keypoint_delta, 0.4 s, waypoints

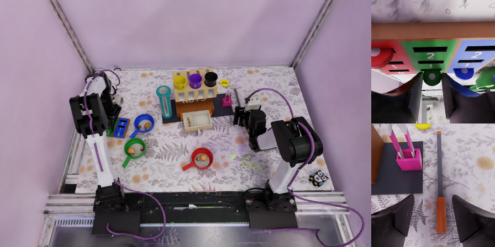R 252 909 589, -11 32 94, 99 2 11, 62. L -388 932 527, -2 95 -30, 99 -3 -15, 29. Camera 967, -2 86 50, 100 2 0

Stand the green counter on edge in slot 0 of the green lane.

R453503541501460509491458511 L502505507466490474523488465
